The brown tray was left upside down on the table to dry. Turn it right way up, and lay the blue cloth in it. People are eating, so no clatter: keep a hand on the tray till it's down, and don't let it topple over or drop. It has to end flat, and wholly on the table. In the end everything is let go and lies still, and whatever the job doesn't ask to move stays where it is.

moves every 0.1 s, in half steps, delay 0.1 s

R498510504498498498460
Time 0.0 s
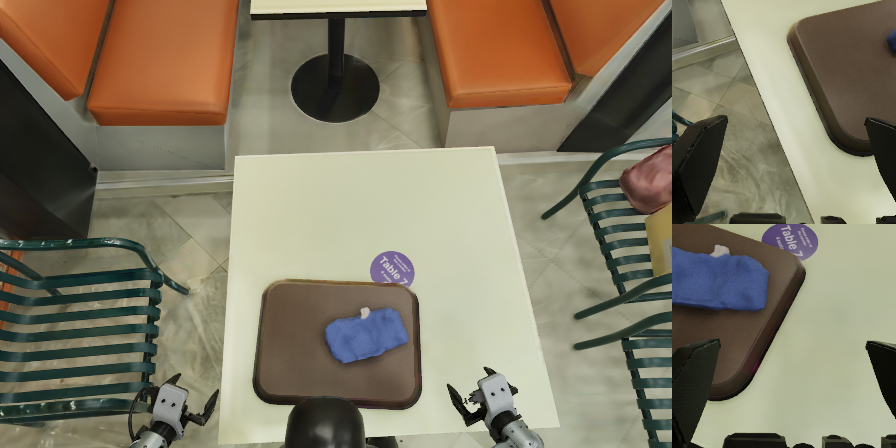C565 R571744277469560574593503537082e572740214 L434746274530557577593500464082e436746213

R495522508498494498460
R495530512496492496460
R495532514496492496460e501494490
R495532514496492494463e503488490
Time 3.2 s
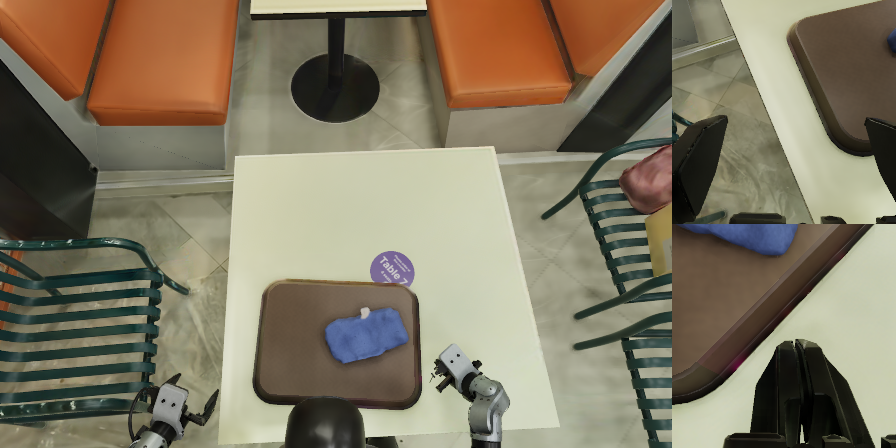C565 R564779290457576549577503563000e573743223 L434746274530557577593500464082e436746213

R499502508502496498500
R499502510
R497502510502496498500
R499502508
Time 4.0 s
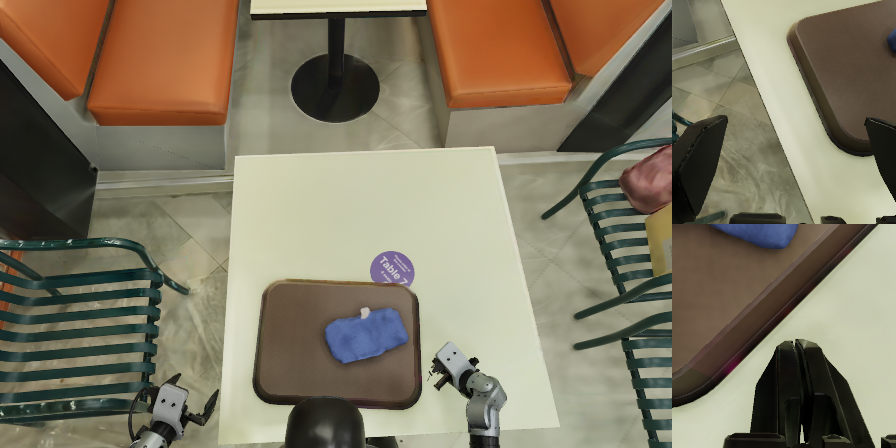C565 R564782291457577547576502565000e573743225 L434746274530557577593500464082e436746213

R499500508
R499496508
R498494506
R498494506
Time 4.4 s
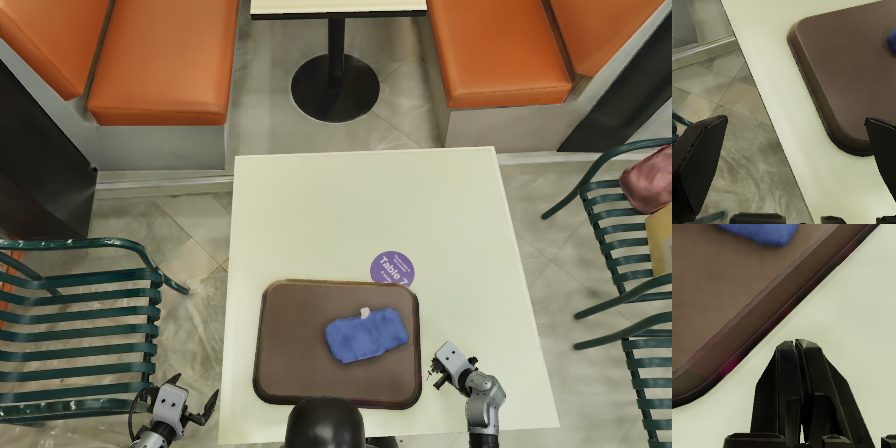C565 R563783291457577546575502566000e573743225 L434746274530557577593500464082e436746213

R499494508
R499492508
R500494506
R500496502
R500496502
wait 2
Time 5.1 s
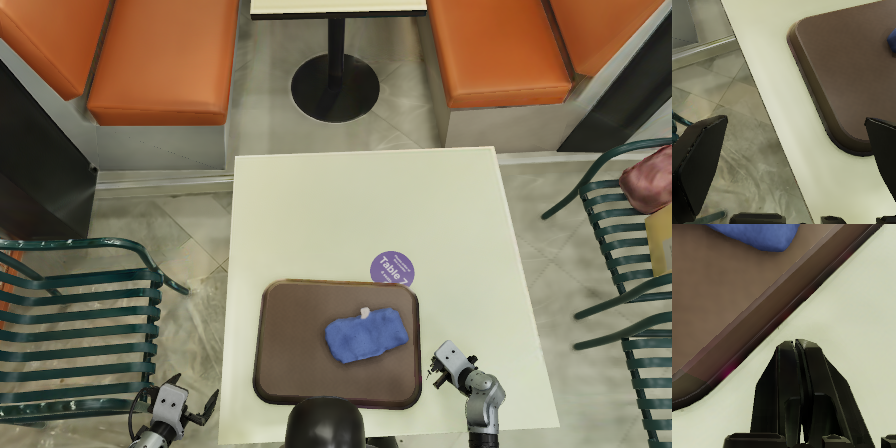C565 R563783292457577547575502566000e573743226 L434746274530557577593500464082e436746213

hold
hold
R496524502 L488512499499492486476
R492550503 L478524497498486472476
R480558501 L470532496498482462486
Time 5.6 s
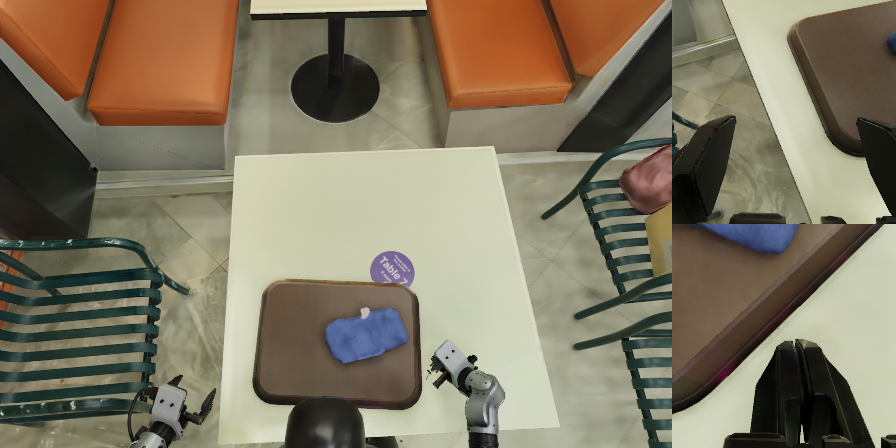C565 R563784292457576548575501566000e572744226 L433747274531556577594495466066e436747212

R472548498 L468532498498480462500
R452528497498494500500 L468532498498480462500e505498488
R438514496500492502500 L470532496498480462500e503494488
R421504493505486508500 L472530496497482460500
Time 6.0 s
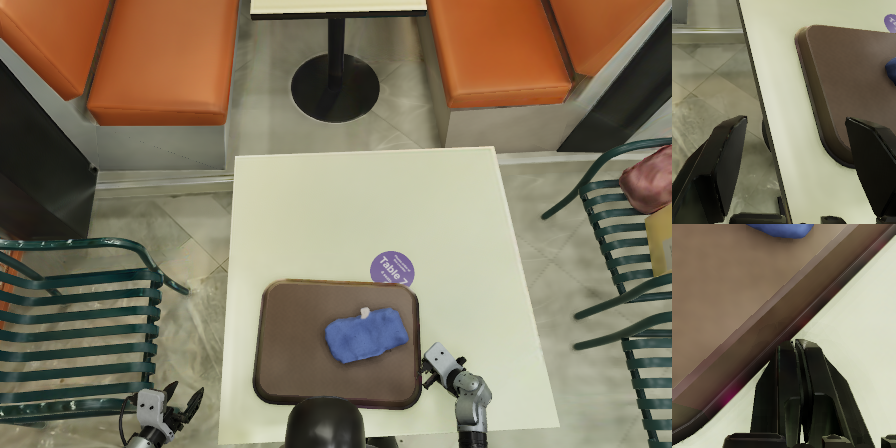C565 R558791292456576548575501567000e569747226 L427753273533550580594472479058e438749212

R413502490509482511500 L470528500500482462500
R403504484507478516500 L468532498498482462500
R401502484509476515500 L470532498498482462500
R403502486509478513500 L468534496499478456500e492494503
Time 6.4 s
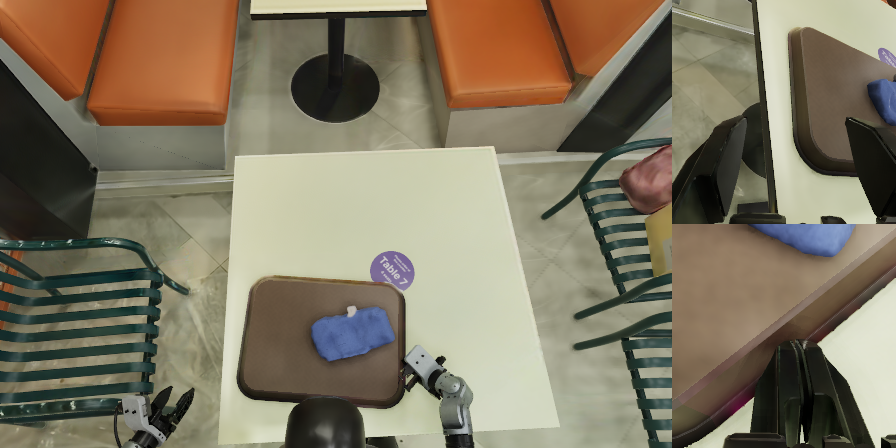C565 R543791292447570548568501573000e565750225 L420760272534543584585448492058e438748212

R401502486509476515500 L464536496499476452500e486490505
R399502487509476515500 L466536498499474450500
R399502487509476515500 L468536500499476450500
R399502489509476515500 L478534499497478454500
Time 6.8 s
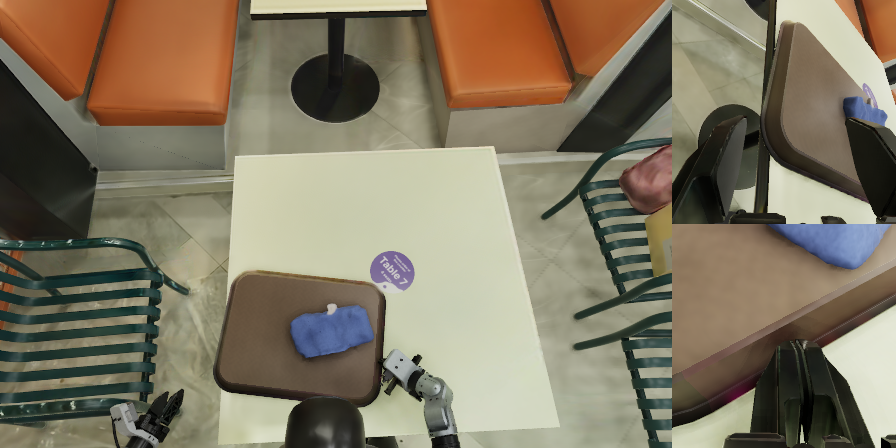C565 R529791291437563546560501580000e561753225 L415766271532535588569428504058e437748213

R399502491509476515500 L484530497497480458500
R429504491505482510500 L496526498498482464500
R459504489500490506500 L502520500500484468500
R481504489 L512518503500486472500e510506495
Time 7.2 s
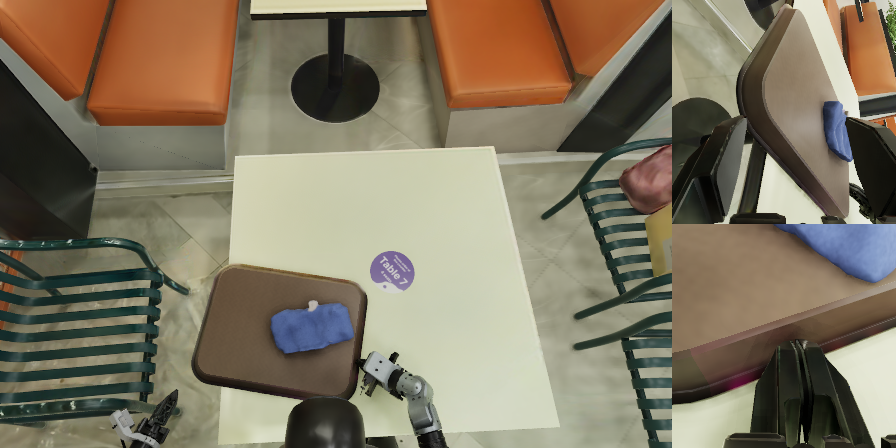C565 R517791291429556542552501586000e558755226 L413773271529530591548413513058e437749216

R485502491 L518516503500486474500e516510493
R485502491 L538516506502486470500
R485502491 L555520506500482466500
R487502491 L538506506501488480500
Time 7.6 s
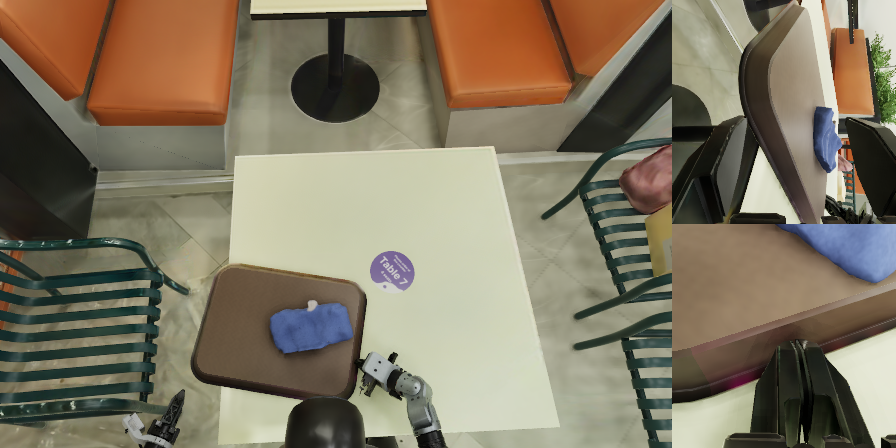C565 R516791291429556542551500586000e557755226 L418778271525526593528406519058e440752216

R494502494 L514494503502496494500
R496502496 L498488502
L498490502
L498492502
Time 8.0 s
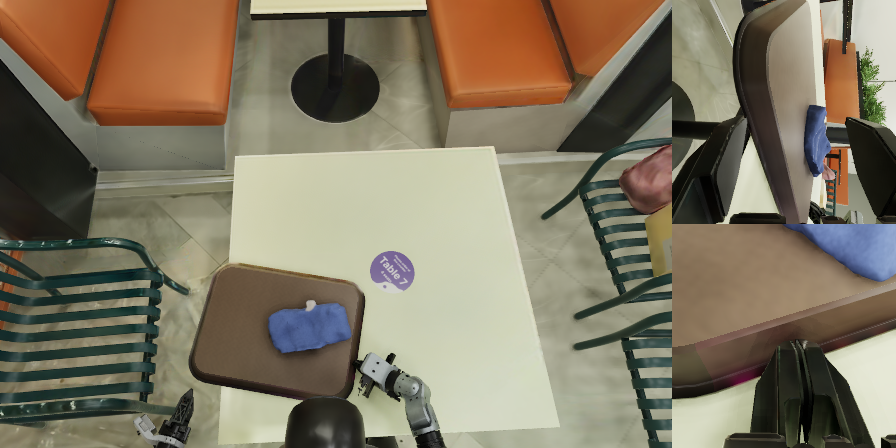C565 R515791290428556541550501586000e557755226 L421779271523525594521404520058e444755216

L498492502
L498492502
L498494502
hold
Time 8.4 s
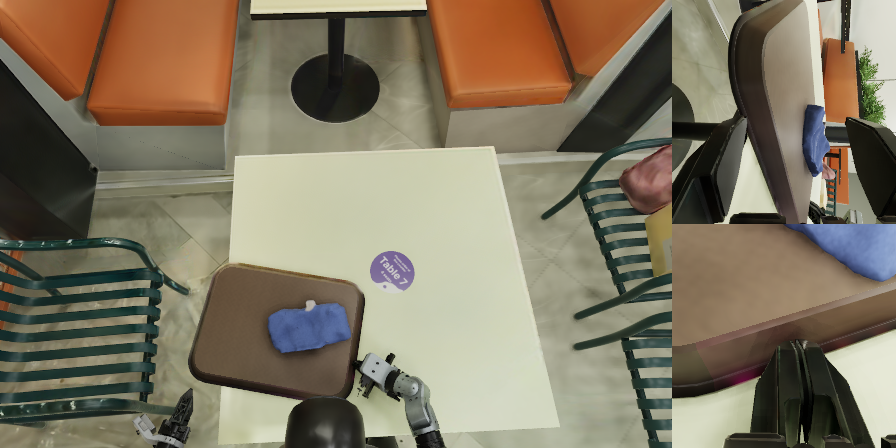C565 R515791290428556541550501586000e557755226 L421778271524524594522404519058e444755216

hold
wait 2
R512460501506490494500 L507524510507494488500
R520422503511482489500 L515550519517488477500
R515410511519478487540 L522566527518484469500
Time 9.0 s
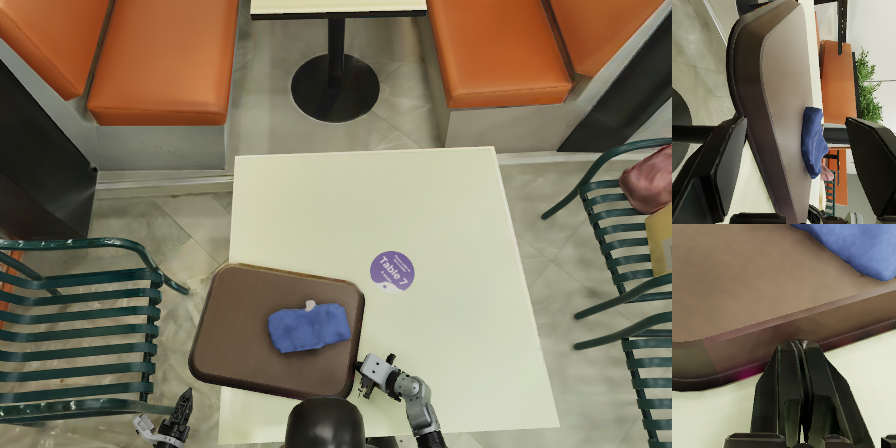C565 R516787289428558538545499589000e559754227 L421780273522517596517402514058e445756218

R499422516521478491540 L524572527514486469500
R477444522523474486540 L522554535509490477500
R464454526527468482540 L523544541505494486500
R444468532529462478532 L519526549502498494500
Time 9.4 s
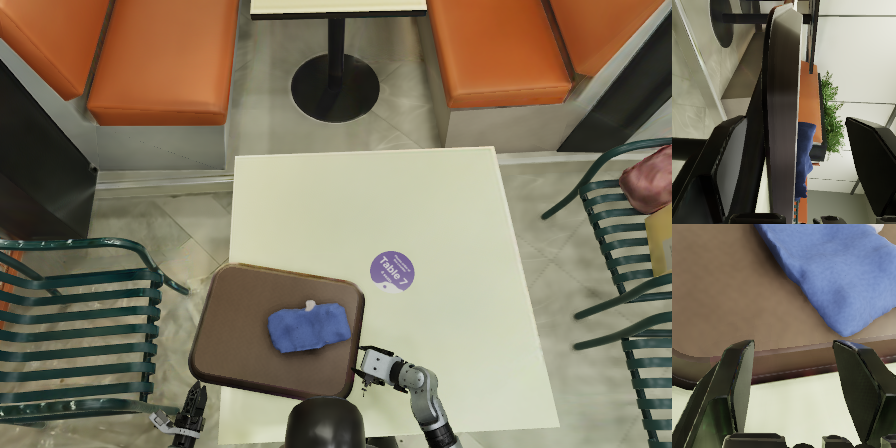C565 R514776292426558534532486594051e563752233 L424788278516507598503400506058e446758223

R436480532531458476517 L519522553
R436490532529460476500 L516516533496502496460
R438496530527462476500 L511512515496502496460
R440496530527466478500 L508510501496502498460
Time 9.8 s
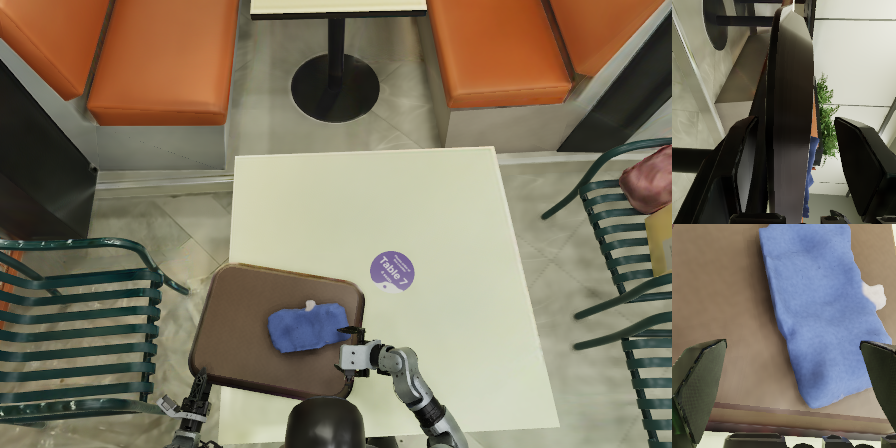C565 R503772297426563525505468595075e561751246 L425790286515506599502400506035e446759228

R442496530527466480500 L508506501500502498475
R465496520519478487500 L508504501500502498476
R487498513510490493500 L508504501500502498476
R501496510 L508504501498502498476
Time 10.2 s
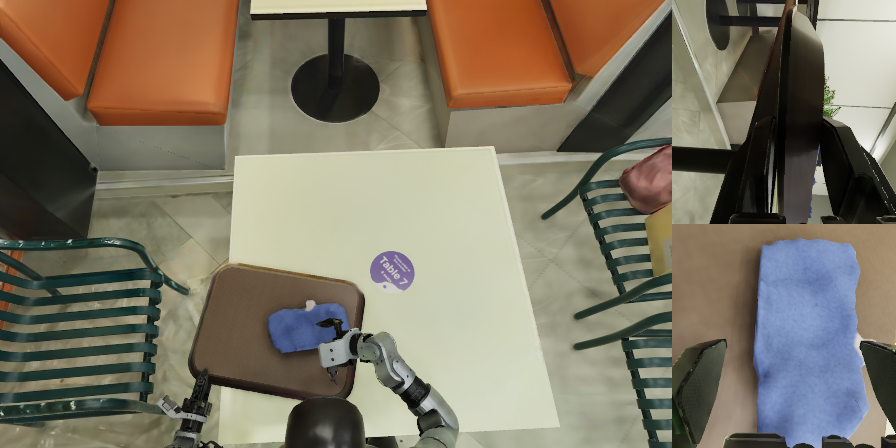C565 R494773300429567520485458589075e557749256 L425790286515506599502400506024e447759228

R501490512 L506506502
R499488512 L506504502
R499486512506502502500 L504504500
R501488510
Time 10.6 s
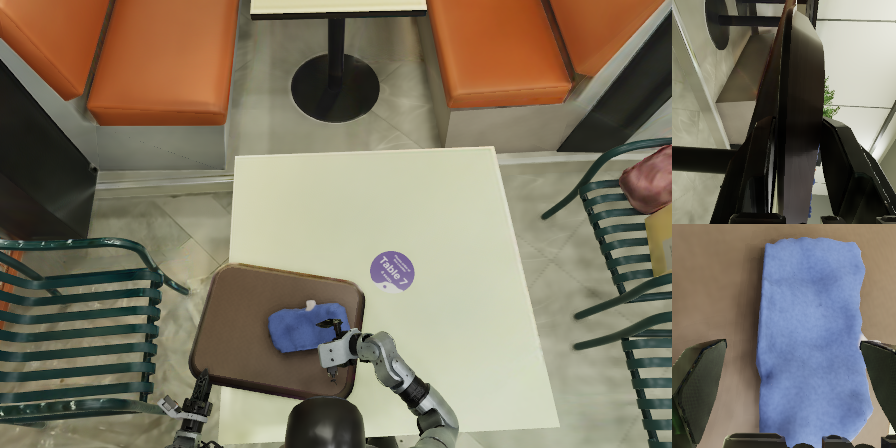C565 R494773300429568519484458589075e556749256 L425791286515506599501400506024e447759228

R501492508
R500494506
R500496504
hold
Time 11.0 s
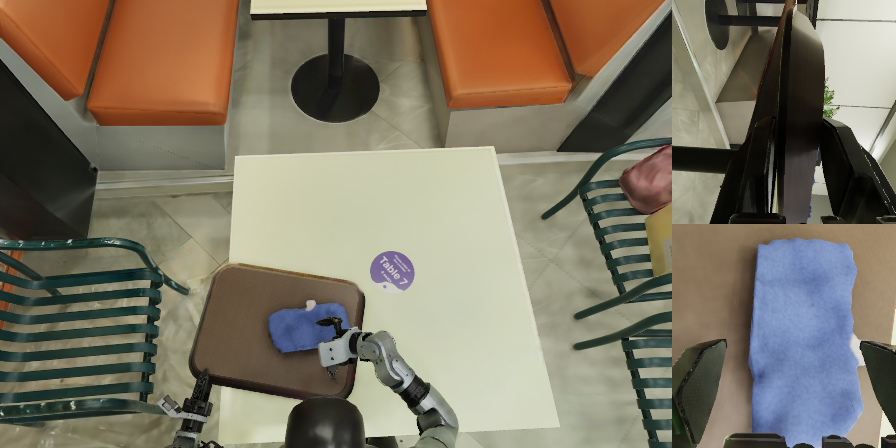C565 R494772301429567521485456589075e556749256 L426791286515506599501400506024e447759228

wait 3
R496510502
R492520505
R488528503
R488526501
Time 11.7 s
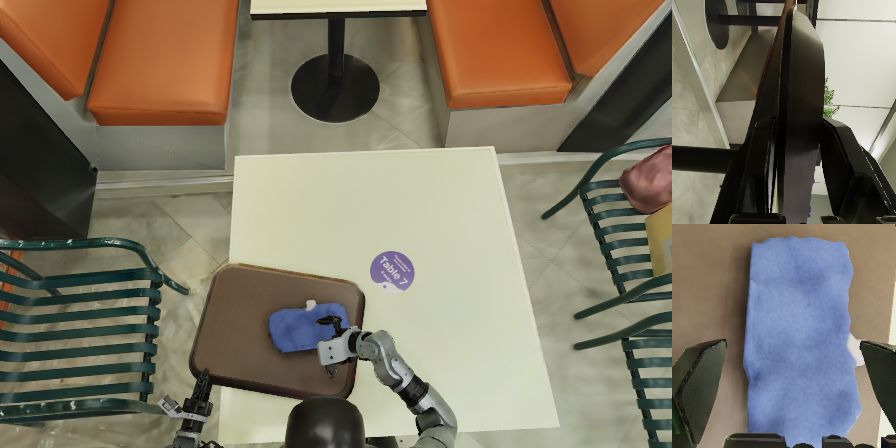C565 R493773302429567522486456589075e556749256 L426791286515506599501400506024e447759228

R490524501
R492524501
R492522499
R492520499
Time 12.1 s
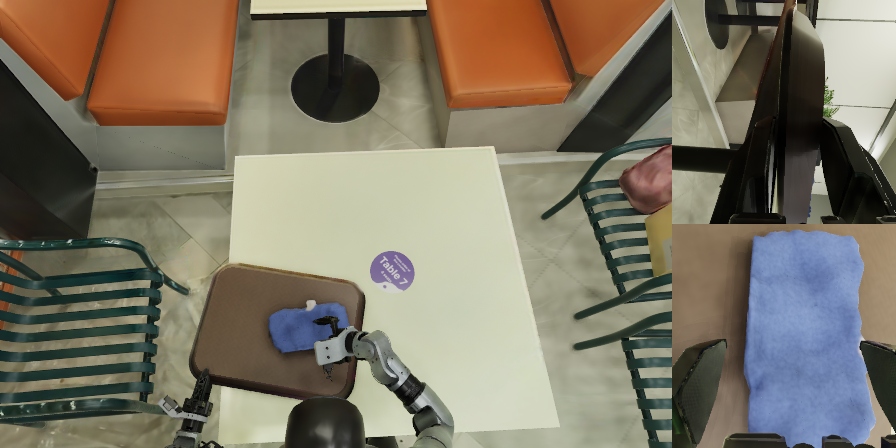C565 R492777303429567522486456589075e554750256 L426791286515506599501400506024e447759228

R492518499
R492516499
R494514498
R494512498
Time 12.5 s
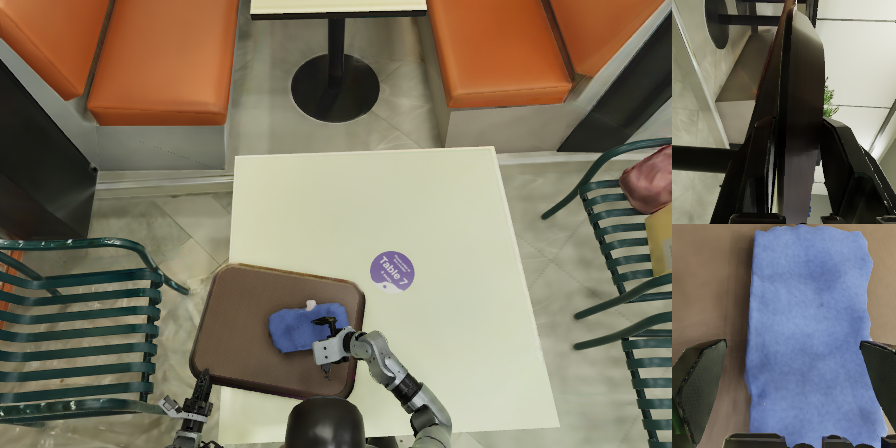C565 R491779303429567522486456589075e553750257 L426791286515506599501400506024e447759228

R494512496
R494512496
R494512496
R494512498
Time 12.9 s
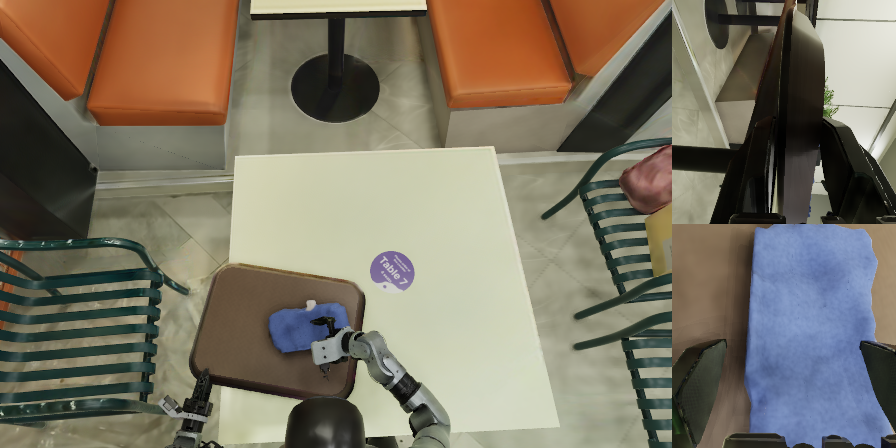C565 R490781303429567522486456589075e552750257 L426791286515506599501400506024e447759228

R494512496
R494512496
R494512496
R494514496
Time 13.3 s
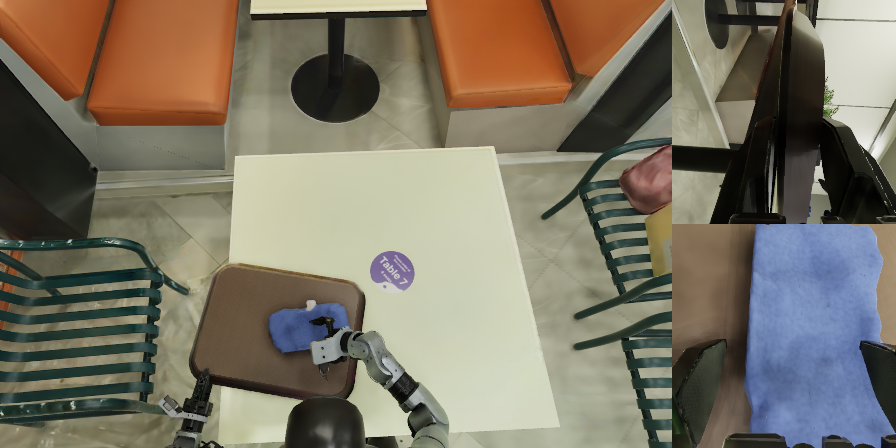C565 R489782304429567522486456589075e552750257 L426791286515506599501400506024e447759228

R494512496
R496514496
R498516496
R500516494496498498460
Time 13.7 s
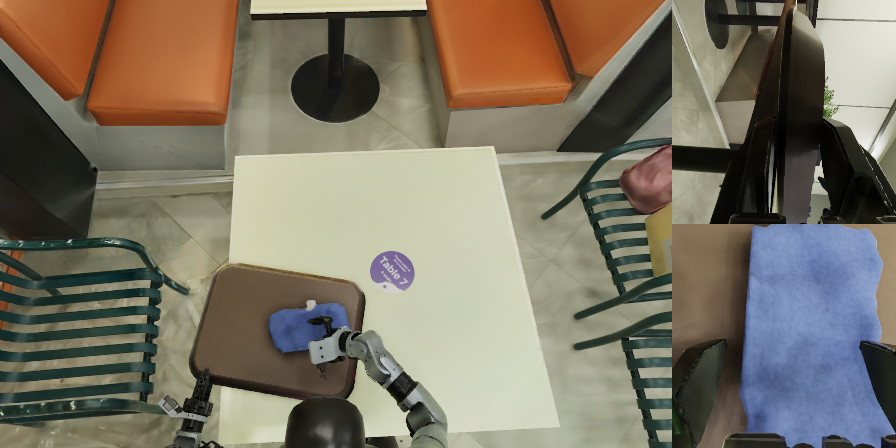C565 R488782304428566523486454588075e551751257 L426791286515506599501400506024e447759228

R502514494496498496460
R502510494498498498460
R500506494498498498460
R500504494498498498470
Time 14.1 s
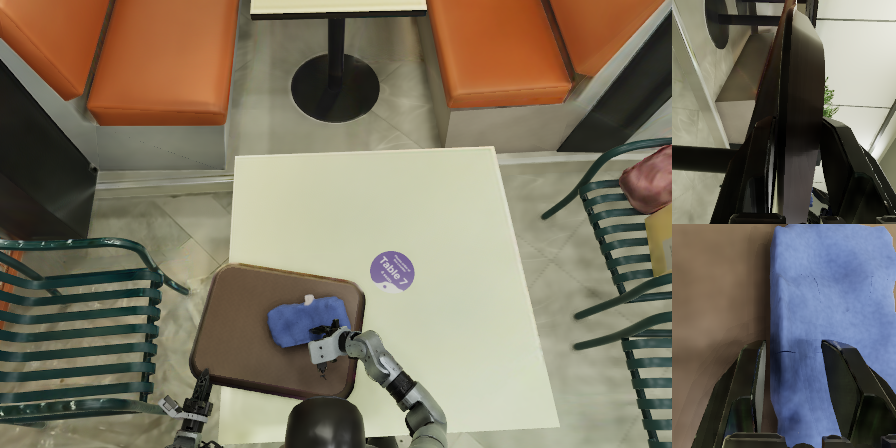C565 R488783304428566522485454588021e551751257 L426791286515506599501400506024e447759228

R502508494496500498480
R502506496498500498480
R502506496498500498480
R502506496
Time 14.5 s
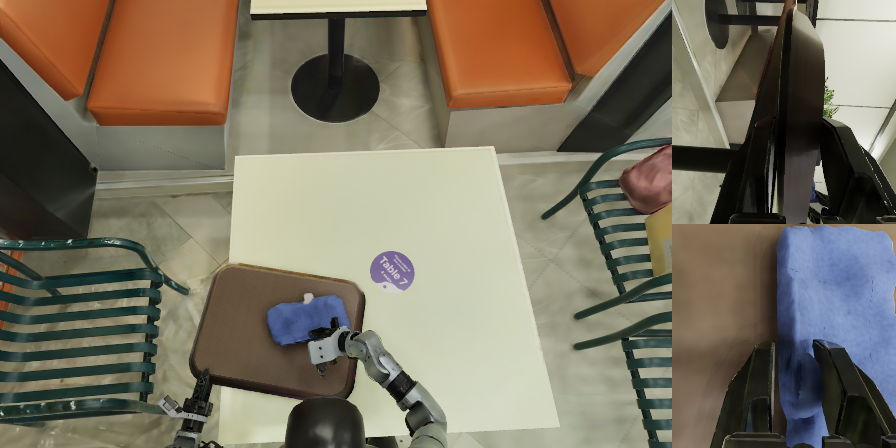C565 R488783304428566522485455588020e551750257 L426791286515506599501400506024e447759228

R502506496
R502506496
R502504496
R502504498
R502504498
R502504498
R502504498
R502504498
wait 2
R502490498
R502478498
R502468498500502500490
R500464506
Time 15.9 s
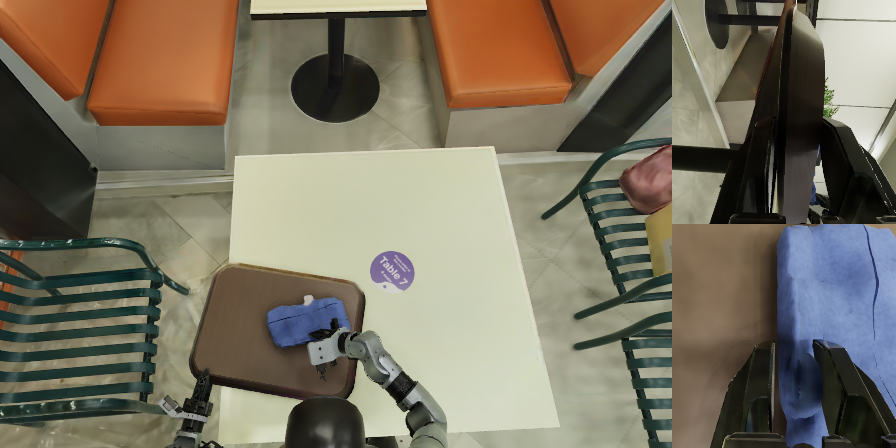C565 R489783302430569519484458589020e551751257 L426791286515506599501400506024e447759228

R501456512506508504490
R499448514508510503490
R499442516508512503490
R501440516508512503490
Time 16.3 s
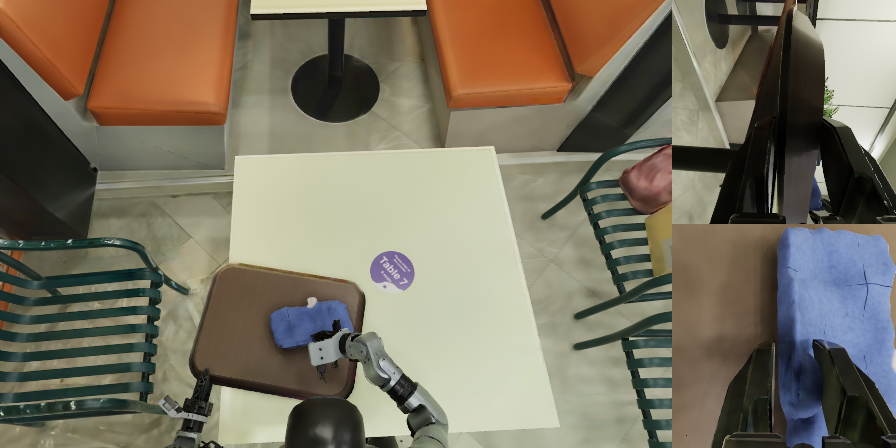C565 R490780301432571520486461591020e551751257 L426791286515506599501400506024e447759228

R501440516510512503490
R499442516512510503490
R499444518512510503490
R499442518512510503490
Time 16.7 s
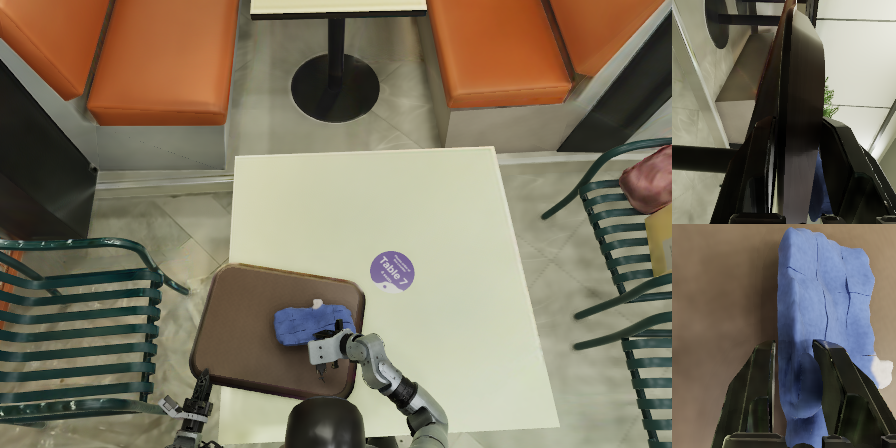C565 R491774301435572524492462592020e551750258 L426791286515506599501400506024e447759228

R501440516512512503490
R501438516512514501490
R501440514510514501490
R501442514510512501490
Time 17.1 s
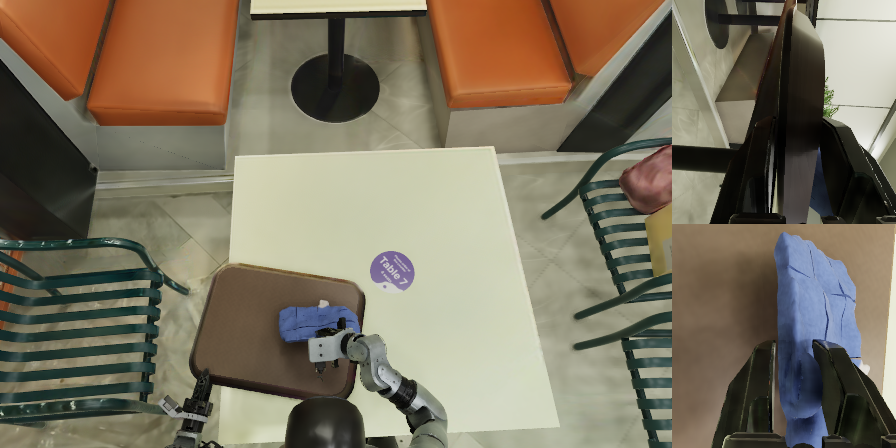C565 R493768302439573529498462592020e551749260 L426791286515506599501400506024e447759228

R499450512510510503490
R499448512510510503490
R501446512510510501490
R501444512512512501490
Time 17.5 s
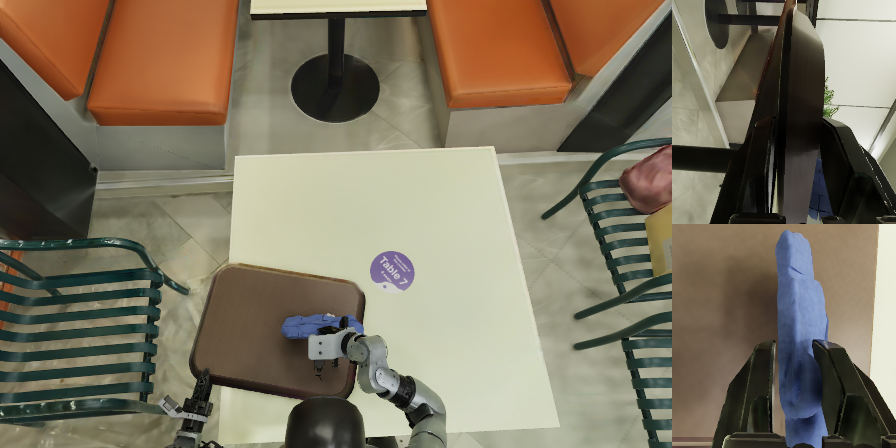C565 R493763302441574532503463593020e550747262 L426791286515506599501400506024e447759228

R503446512512512501490
R505446512510514501490e500460536
R505444512510514499490e501454540
R503454508508510501490
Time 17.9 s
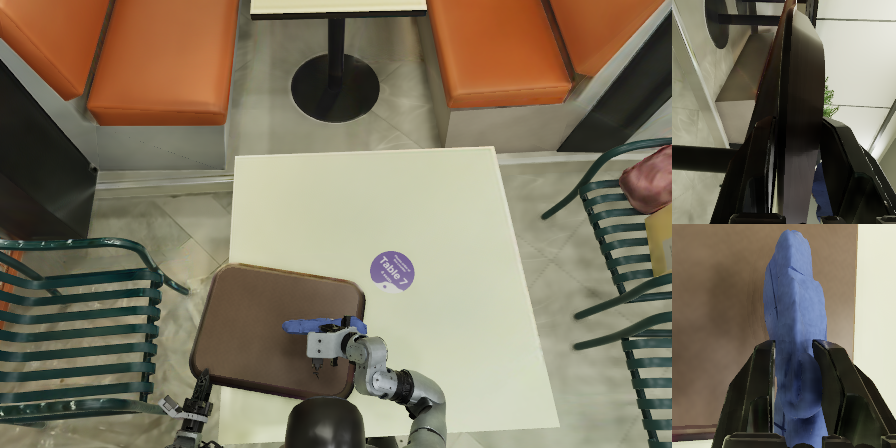C565 R495755302445575537509461592020e549743267 L426791286515506599501400506024e447759228

R498470506508506503490
R499476512510504503490
R497476514512502503490
R495474514512500503490
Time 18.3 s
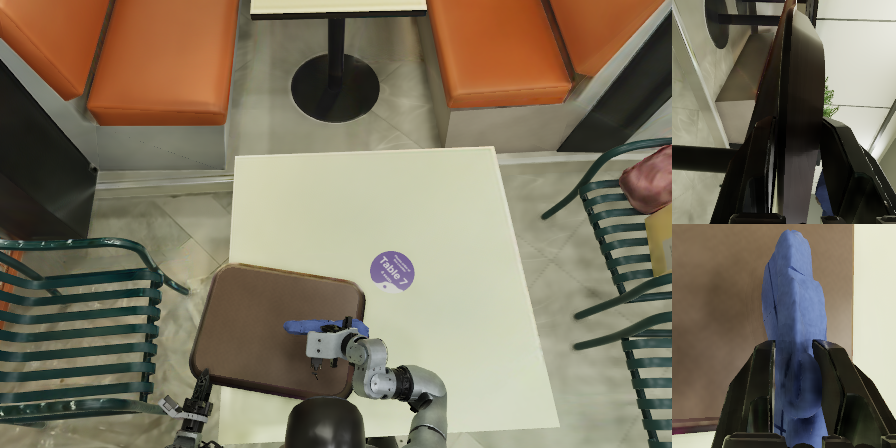C565 R495755301446576537511463592020e549740270 L426791286515506599501400506024e447759228

R495474516512500503490
R495474516512500503490
R497480514510500503490
R499488510508502501490
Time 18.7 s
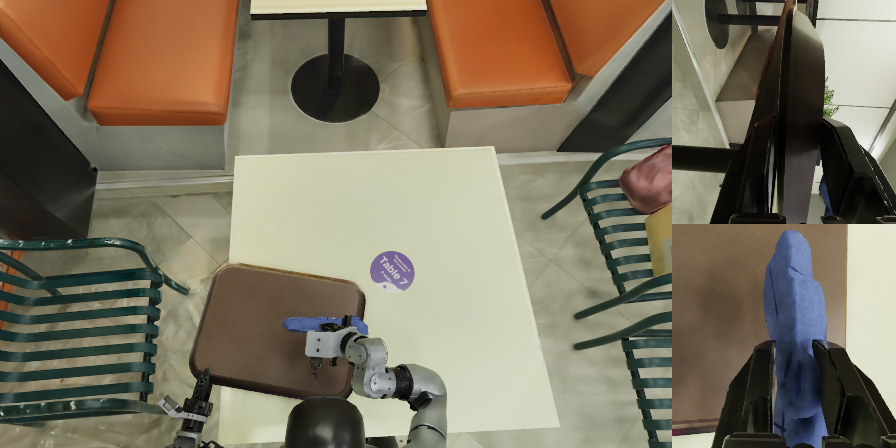C565 R495753302446574539511461591020e549739271 L426791286515506599501400506024e447759228

R500492504
hold
hold
hold
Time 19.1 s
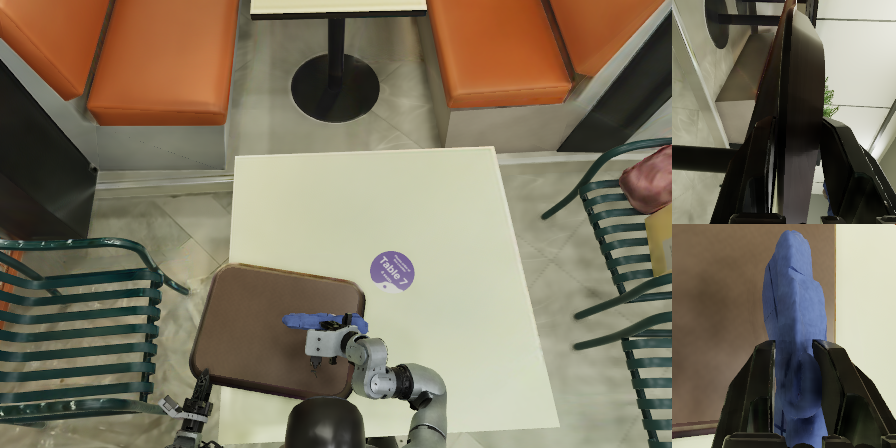C565 R495751303445573542512458590020e549739271 L426791286515506599501400506024e447759228

hold
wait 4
R512500501
R524502502500504500490
R532502502500506502490
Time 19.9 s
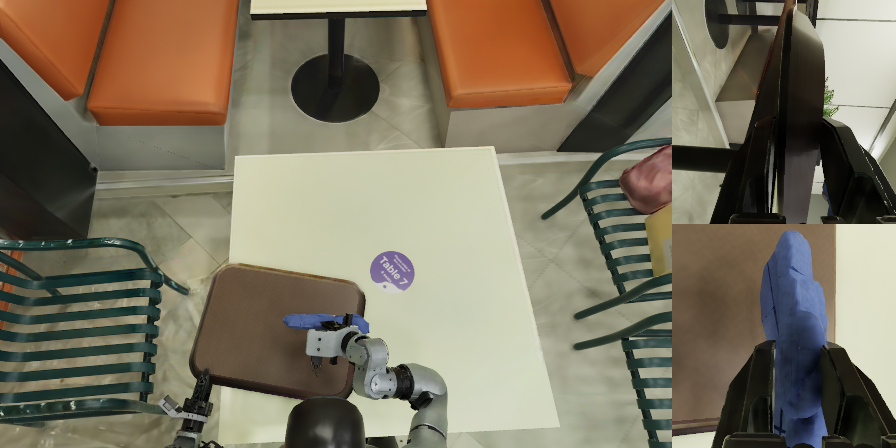C565 R496752303446573542512457590020e550739270 L426791286515506599501400506024e447759228

R532502500498506502490
R532500500500506502490
R532500500500506502490
R532502500
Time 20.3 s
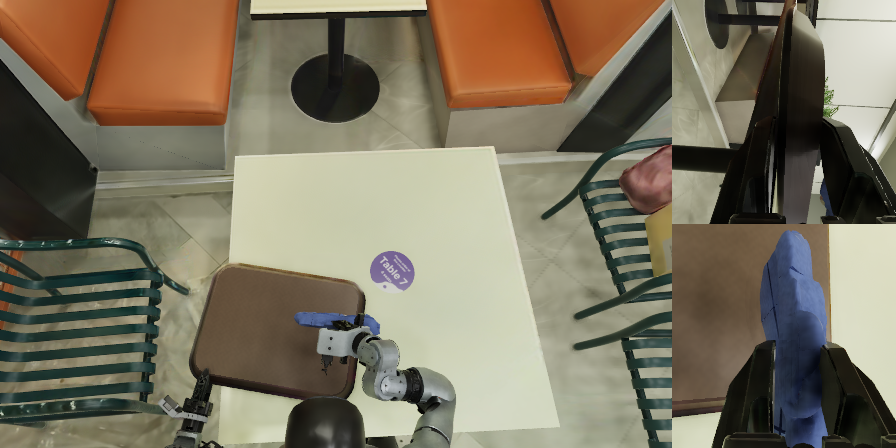C565 R502752304448573545516457589019e554739268 L426791286515506599501400506024e447759228

R526500500498504502490
R524500500498504502490e525494490
R526502498498504502490e525494488
R532504498498506502490
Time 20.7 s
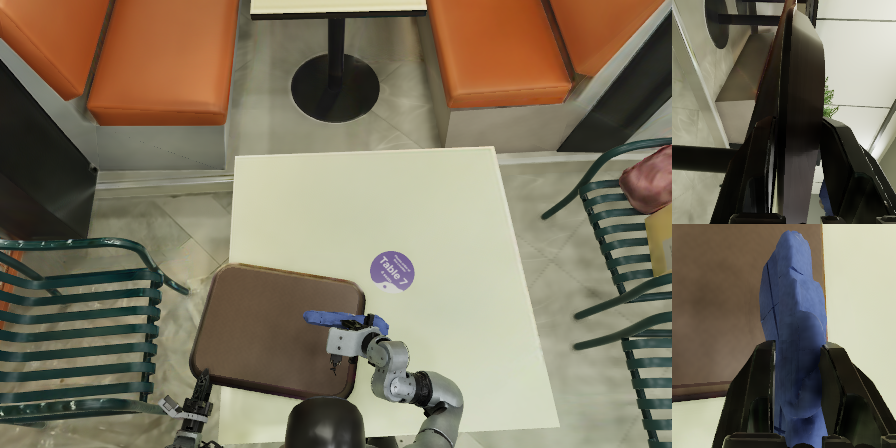C565 R507752304449572547519457588019e558740266 L426791286515506599501400506024e447759228

R532504498498506502490
R532500502500506502490
R534502502500506502490
R532502502500506502490
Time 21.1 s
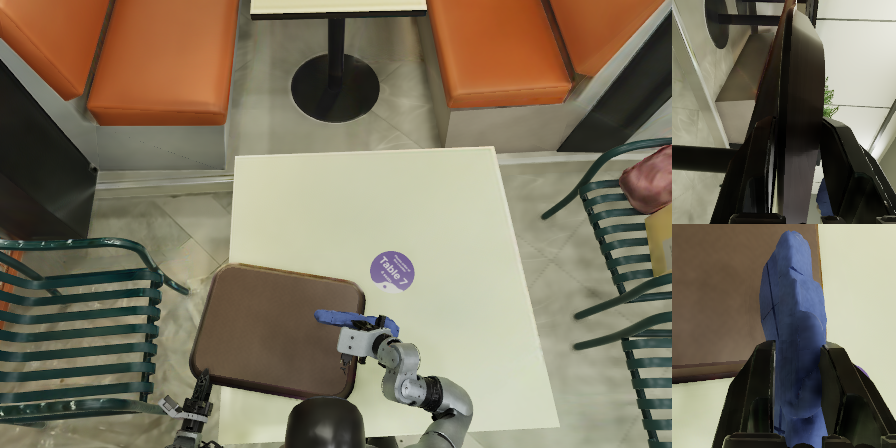C565 R513752304451572549523457587019e562740262 L426791286515506599501400506024e447759228

R526500500
R526500500500504502490
R528502498500504502490
R534504498498506502490
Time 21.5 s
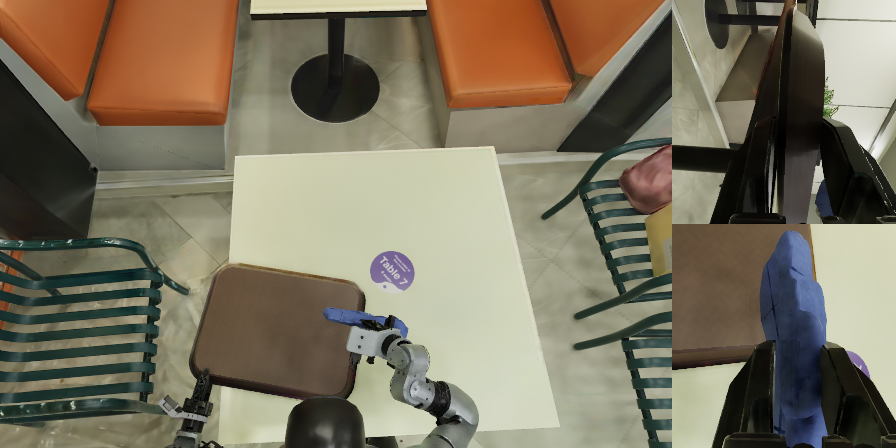C565 R518752305452571551526457586019e565741259 L426791286515506599501400506024e447759228

R534500500500506500490e523494476
R534502500500506500490e523494476
R534502500500506502490
R532504500498504504490
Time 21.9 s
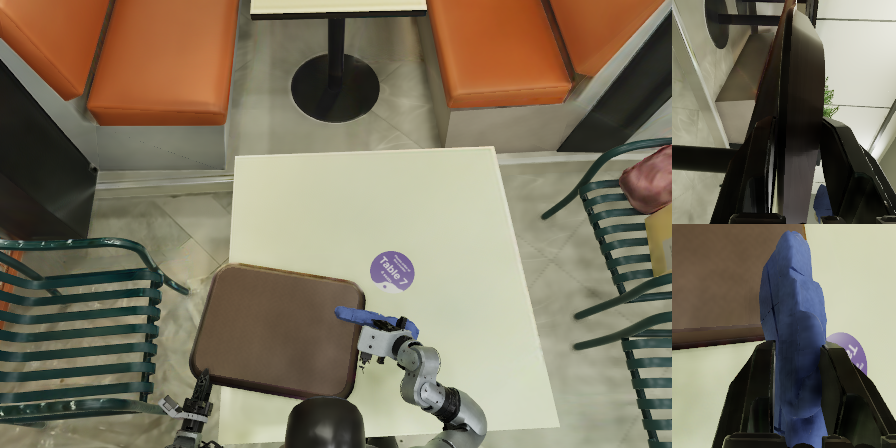C565 R524753305454571553530456585019e569740255 L426791286515506599501400506024e447759228

R524500500
R526500500500504500490
R530504498498506500490
R536506496498508500490
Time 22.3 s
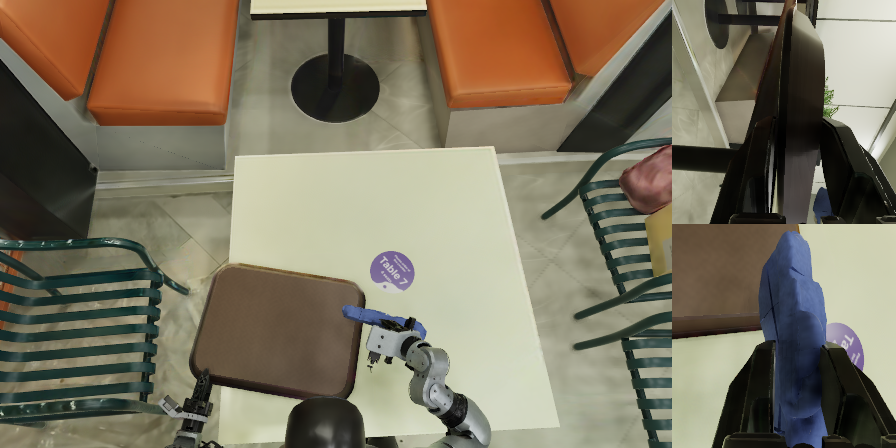C565 R529752305455571555533456584019e571741251 L426791286515506599501400506024e447759228

R536504496498506502490
R536502496498506502490
R536502498498506500490e518492473
R536504498498506500490e518490473
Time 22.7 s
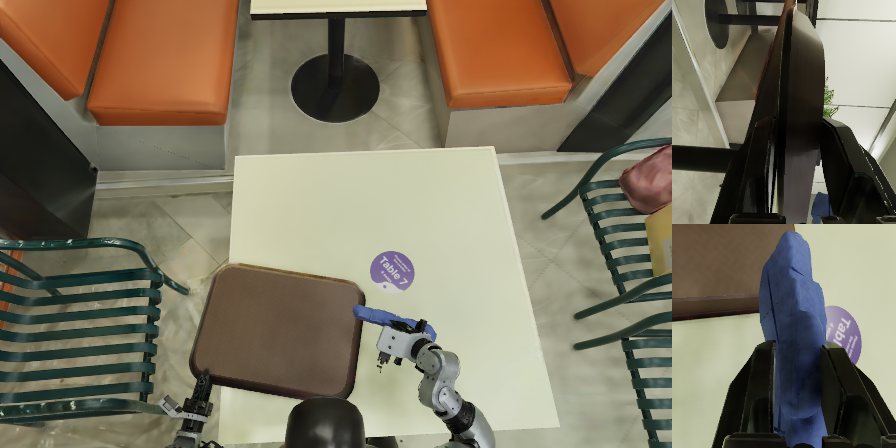C565 R534753305457570556536456582019e572741247 L426791286515506599501400506024e447759228

R526504496
R524504496500504502490
R528502496500506502490
R536504494500508502490
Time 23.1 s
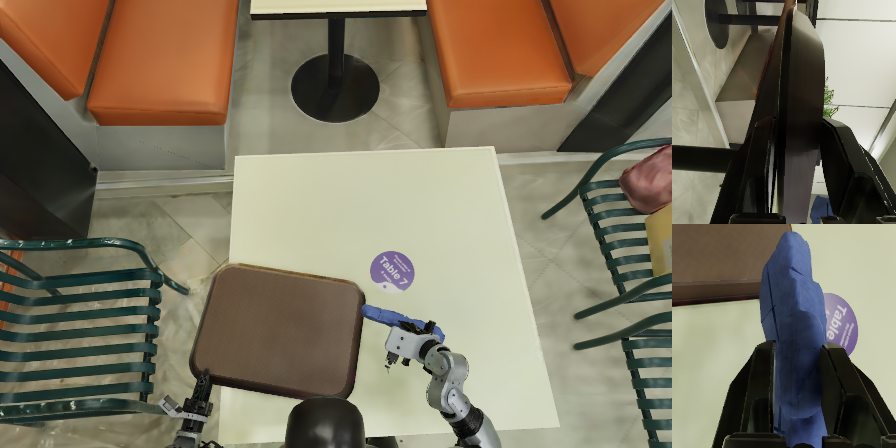C565 R539753305458570558538456581019e574740243 L426791286515506599501400506024e447759228

R538502494500508502490
R538504494498506502490
R536502494498506502490
R534504492498506502490
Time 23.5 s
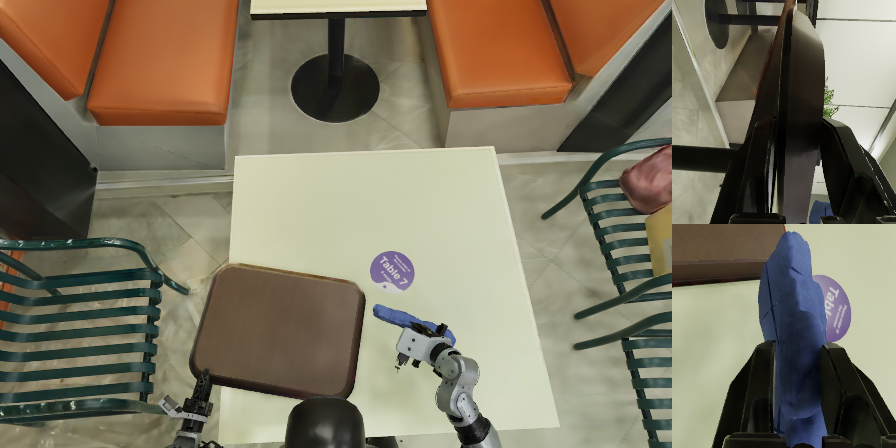C565 R545753304461570560542455579019e575741239 L426791286515506599501400506024e447759228

R524504492
R526504492498504502490
R527504490498504502490e508490475
R533506488498506502490e510490471
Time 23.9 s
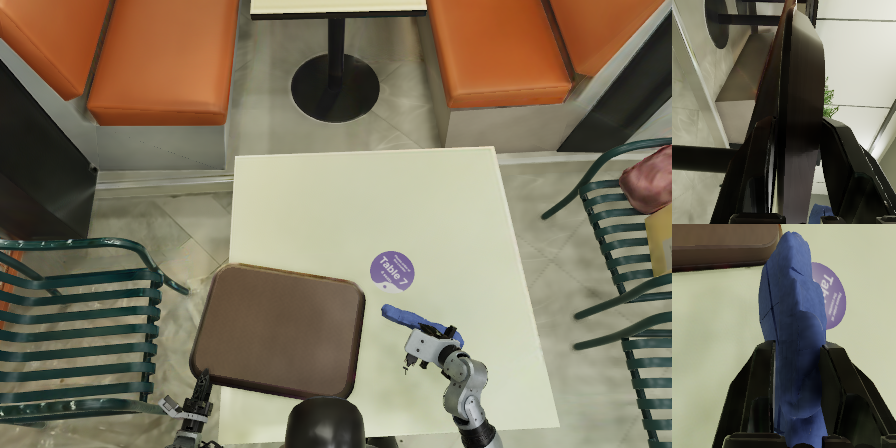C565 R550753303463570561544455578019e575741236 L426791286515506599501400506024e447759228

R533504490498506502490
R536502492500506504490
R538502492500508502490
R535502488498506502490
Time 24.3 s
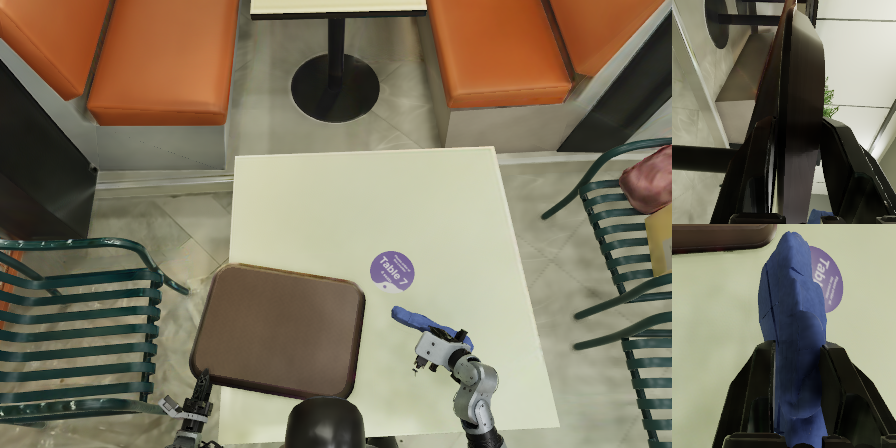C565 R555754302465569563547455576019e576740232 L426791286515506599501400506024e447759228

R525502490
R527504488498504504490
R529504486498506502490
R533506484498508502490
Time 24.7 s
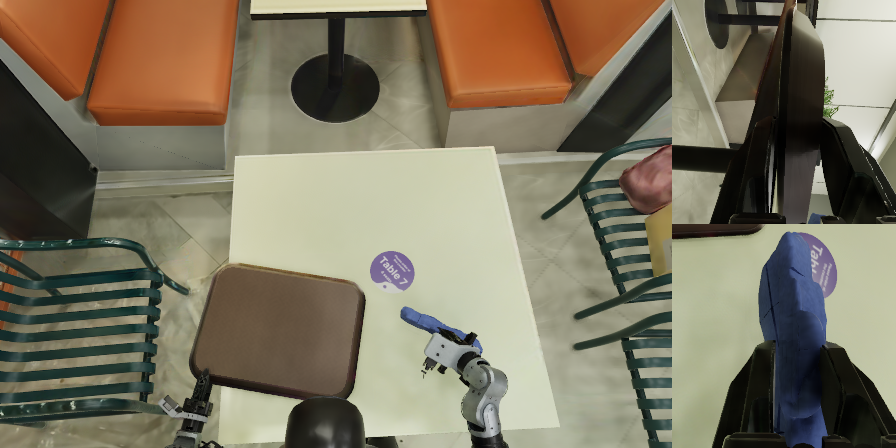C565 R560754301467569564549455574019e576739230 L426791286515506599501400506024e447759228

R533504486498506502490
R535504484498506504490e504488474
R535502484498506504490e506486474
R535502486500506502490
